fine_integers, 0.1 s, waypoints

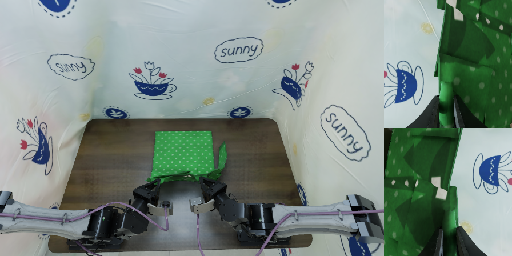R 145 -77 176, 78 56 -27, 28 7 96, 11. L 140 81 175, 85 -45 -27, -29 2 -96, 11. Camera -97 -17 880, 55 -3 -83, -2 -100 3
14548,-7731,17620,10985,18780,15076,1135,13968,8132,17521,-12040,17597,-14350,1133

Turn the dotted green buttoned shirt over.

11738,-8196,12537,11940,18162,14907,0,11086,9084,12377,-12549,17047,-14116,0
